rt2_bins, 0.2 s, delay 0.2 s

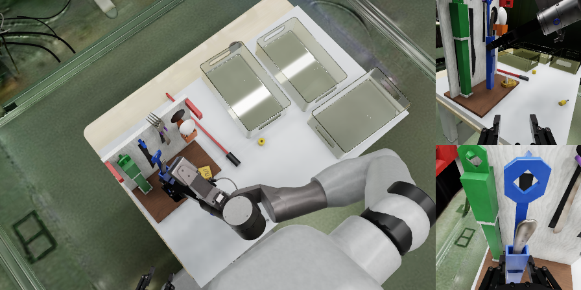R 376 -30 183, 81 24 -54, 25 -97 -5, 30. L 206 133 132, 51 -86 -8, -85 -51 13, 42. Camera 109 34 1206, 23 -20 -95, -64 -77 0

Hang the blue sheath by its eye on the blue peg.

0 133 128 127 127 126 129 255 128 128 128 128 128 128 97
